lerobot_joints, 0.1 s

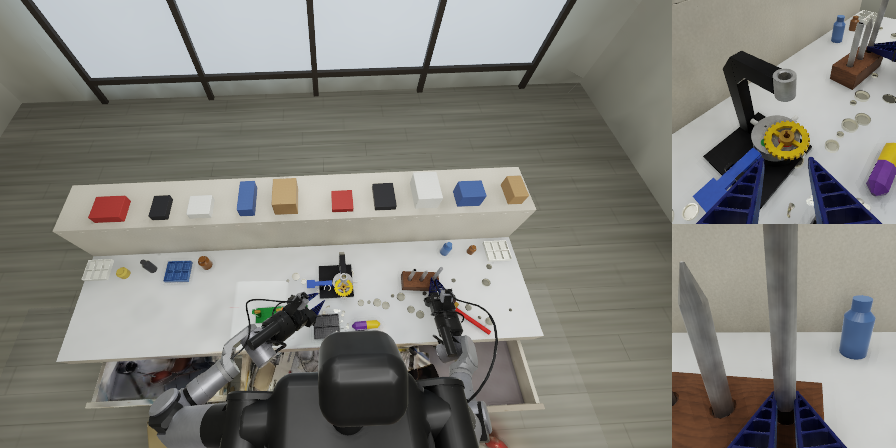R joints 1 -25 -4 -69 18 -25 -48, 451 -402 60, 99 5 -13, 5 -100 0, 14. L joints -5 57 -32 -130 34 21 82, 361 65 189, 61 -70 -37, -76 -65 0, 35. Camera 31 19 1317, 49 -2 -87, -5 -100 0
{"right_j1.pos": 1.2, "right_j2.pos": -24.9, "right_j3.pos": -4.3, "right_j4.pos": -69.2, "right_j5.pos": 18.2, "right_j6.pos": -25.0, "right_j7.pos": -48.4, "right_grip.pos": 13, "left_j1.pos": -4.9, "left_j2.pos": 56.9, "left_j3.pos": -31.7, "left_j4.pos": -129.6, "left_j5.pos": 34.0, "left_j6.pos": 21.4, "left_j7.pos": 82.4, "left_grip.pos": 33}

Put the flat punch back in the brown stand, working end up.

{"right_j1.pos": 0.3, "right_j2.pos": -24.3, "right_j3.pos": -4.6, "right_j4.pos": -66.9, "right_j5.pos": 18.2, "right_j6.pos": -26.4, "right_j7.pos": -49.2, "right_grip.pos": 0, "left_j1.pos": -4.9, "left_j2.pos": 56.9, "left_j3.pos": -31.7, "left_j4.pos": -129.6, "left_j5.pos": 34.0, "left_j6.pos": 21.4, "left_j7.pos": 82.4, "left_grip.pos": 33}
